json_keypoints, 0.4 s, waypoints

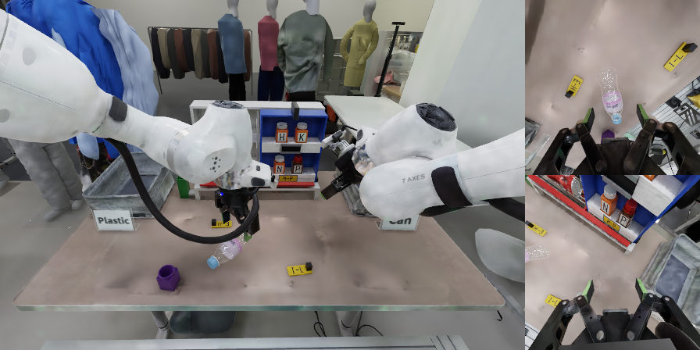R 480 -213 158, 52 19 -83, 59 -78 19, 87. L 379 67 87, -1 -1 -100, -72 -70 1, 87. Camera -58 15 561, 83 -3 -55, -2 -100 2
{"right": {"points": [417.7, -235.7, 258.0, 448.7, -170.7, 148.1, 512.0, -254.6, 168.5]}, "left": {"points": [379.7, 68.1, 207.1, 340.7, 30.2, 87.5, 417.5, 104.7, 86.7]}}

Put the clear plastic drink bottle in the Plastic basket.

{"left": {"points": [369.3, 87.8, 167.1, 334.2, 47.3, 47.2, 404.6, 127.8, 47.1]}}
